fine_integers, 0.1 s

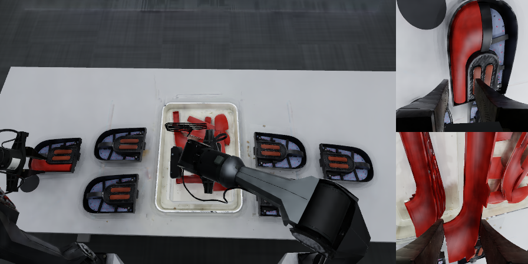R 268 -35 108, 30 -22 -93, 95 -2 31, 44. L 270 466 91, 18 -32 -93, 98 -5 21, 32. Camera 1 -2 856, 43 1 -90, 0 -100 -2
26770,-3530,10769,20123,19031,990,4369,26979,46565,9123,20442,18699,-1194,3198

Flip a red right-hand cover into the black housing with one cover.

26770,-3532,10767,20122,19031,989,3026,27125,46290,9211,20339,18709,-1169,3240
